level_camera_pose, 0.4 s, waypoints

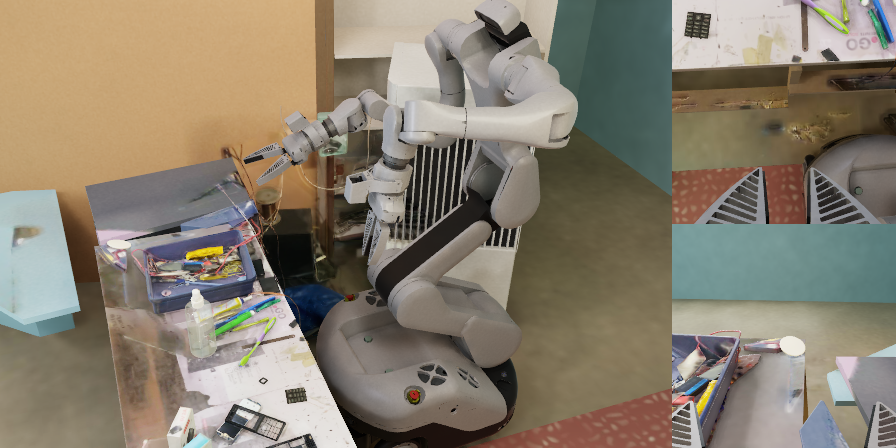R -239 1074 1843, -86 37 -35, -38 -1 93, 119. L 79 1016 1358, -19 98 -6, -29 0 96, 30. Base. Camera 1254, 0 56 83, 100 0 0
R440769711414537465462499593119 L520754590481598494471500596030 B500500500

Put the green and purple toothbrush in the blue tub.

R440769711414537465463499593119 L520754590481598494472500596030 B517489500
